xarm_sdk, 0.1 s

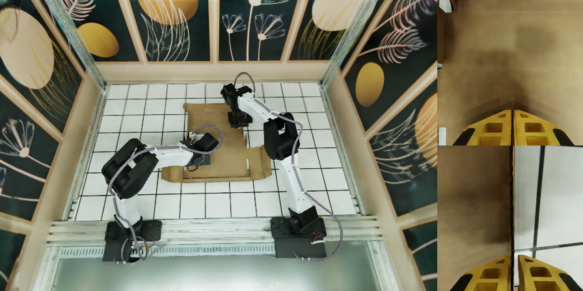R 451 -125 32, 15 -20 -97, 2 -98 20, 6. L 303 72 15, 46 1 -89, 2 -100 0, 0. Camera -165 5 951, 49 -2 -87, -2 -100 1
right.set_servo_cartesian([451.2, -125.4, 32.4, 168.1, -8.1, 2.8])
right.set_gripper_position(57)
left.set_servo_cartesian([303.1, 72.1, 15.2, 180.0, -27.3, 1.1])
left.set_gripper_position(0)

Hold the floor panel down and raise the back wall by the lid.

right.set_servo_cartesian([449.7, -124.2, 31.0, 167.8, -7.6, 2.9])
right.set_gripper_position(54)
